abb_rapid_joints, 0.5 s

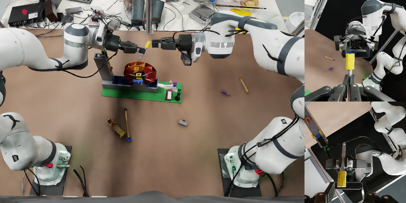R joints 55 -2 -22 -126 106 116 83, 429 -21 453, -4 100 -2, -85 -2 53, 51. L joints -54 0 23 -125 -94 116 90, 421 34 414, -13 -97 -19, -84 1 54, 7. Camera -186 -5 1092, 45 -1 -90, 1 -100 2
T_ROB_R: MoveAbsJ [55.2,-1.7,-22.5,-126.0,106.3,115.8,82.5], vmax, fine, tool0;
T_ROB_R: g_MoveTo 50.8;
T_ROB_L: MoveAbsJ [-54.2,-0.4,22.8,-124.9,-93.9,115.8,89.6], vmax, fine, tool0;
T_ROB_L: g_MoveTo 7.0;

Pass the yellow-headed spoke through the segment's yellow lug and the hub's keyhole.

T_ROB_R: MoveAbsJ [55.3,0.7,-21.9,-123.9,108.6,116.8,82.6], vmax, fine, tool0;
T_ROB_R: g_MoveTo 50.5;
T_ROB_L: MoveAbsJ [-54.1,-0.4,22.7,-124.9,-93.9,115.8,89.6], vmax, fine, tool0;
T_ROB_L: g_MoveTo 0.0;
